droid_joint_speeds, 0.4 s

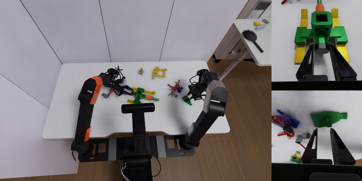R joints -16 104 -74 57 11 62, 276 -373 51, 7 15 -99, -97 -21 -10, 24. L joints -24 132 -91 31 -67 76, 331 18 44, -28 -88 -38, -95 31 -1, 29. Camera -144 24 921, 49 -3 -87, -5 -100 1

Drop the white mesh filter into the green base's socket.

[0.09, -0.21, 0.16, -0.23, 0.09, 1.11, 0.67, 0.00, 0.00, 0.00, 0.00, 0.00, 0.00, 0.75]
